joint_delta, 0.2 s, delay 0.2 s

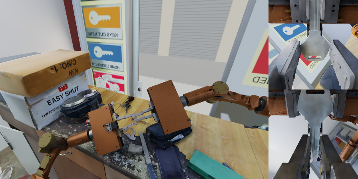R joints 35 47 14 -91 131 41 80, 733 -10 176, -10 94 -34, -68 -31 -67, 6. L joints 6 99 -92 -86 -87 62 108, 754 3 148, 9 -93 35, -68 -31 -67, 24. Base. Camera 397 1 460, 88 0 -47, 0 -100 0

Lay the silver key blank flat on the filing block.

R500500500500500500500495 L500500500500500500500514 B500500500
